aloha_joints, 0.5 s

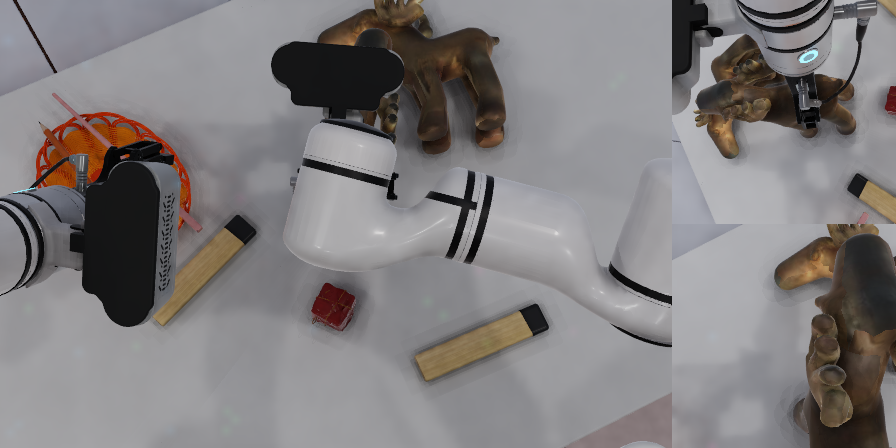R joints 70 122 -103 -53 -164 -90 260, 440 -96 104, 29 -19 -94, -52 -86 1, 45. L joints -53 -95 89 75 118 86 -86, 458 71 238, 28 -47 -84, -73 47 -51, 53. Camera 141 74 1002, 29 -15 -95, -46 -89 0
[-0.921, -1.657, 1.560, 1.312, 2.067, 1.500, -1.501, 0.85, 1.215, 2.136, -1.805, -0.928, -2.861, -1.573, 4.537, 0.73]

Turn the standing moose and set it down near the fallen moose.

[-0.921, -1.657, 1.560, 1.312, 2.067, 1.500, -1.501, 0.86, 1.231, 2.100, -1.897, -0.887, -2.764, -1.521, 4.579, 1.00]
